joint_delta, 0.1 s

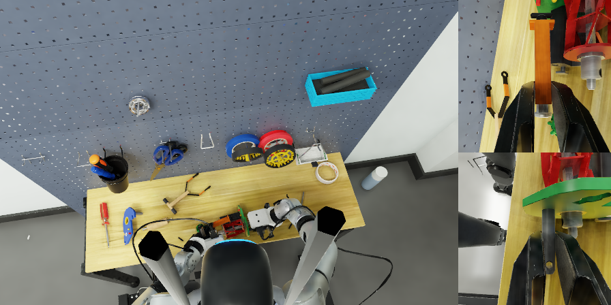R joints -56 -35 76 51 22 -23 53, 244 -88 46, -15 58 -80, 97 23 -2, 10. L joints -6 34 -40 -9 33 18 -7, 247 54 74, 71 -43 -56, -69 -25 -68, 13. Camera 6 17 1128, 43 -3 -90, -4 -100 1

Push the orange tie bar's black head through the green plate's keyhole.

R500500500500500500500490 L508493447515592482575488
